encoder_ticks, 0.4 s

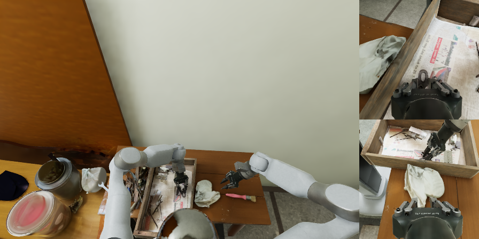R joints 63 37 -123 103 55 -4 -50, 403 -209 154, -4 48 -87, 100 8 0, 30. L joints 157 75 -82 -67 -34 -30 67, 401 14 19, -47 -18 -87, -36 93 0, 27. Camera -49 13 1200, 68 4 -74, 6 -100 0
2764,2470,647,3219,2677,2004,1481,30,3837,2905,1110,1286,1659,1702,2811,27

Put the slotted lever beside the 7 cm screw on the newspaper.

2764,2470,647,3219,2677,2004,1481,30,3838,2905,1109,1288,1659,1701,2811,40
